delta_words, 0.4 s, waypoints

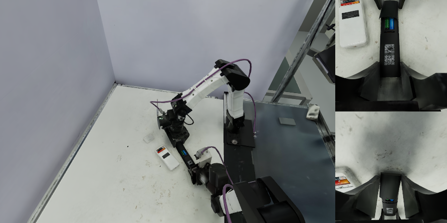R 58 811 545, -5 99 16, 90 -2 44, 40. L 126 808 403, -40 40 83, 90 -1 44, 40. Camera 826, 1 73 68, 100 -1 0

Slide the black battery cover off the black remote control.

R left 20 up 5 away 35 tipaway 0 close 13 L right 5 down 22 near 19 tipnear 6 tipright 1 close 20
